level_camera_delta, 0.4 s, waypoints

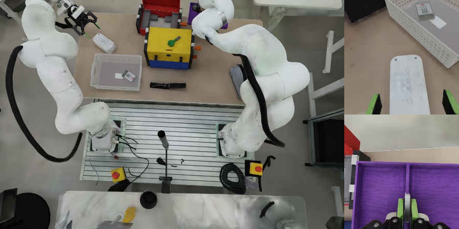R 170 936 780, 5 89 45, 99 0 -12, 8. L -467 1061 736, 60 64 -48, -62 -1 -79, 80. Camera 1164, 0 98 22, 100 0 0

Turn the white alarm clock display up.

R500500500500500500493 L499516507499501498499
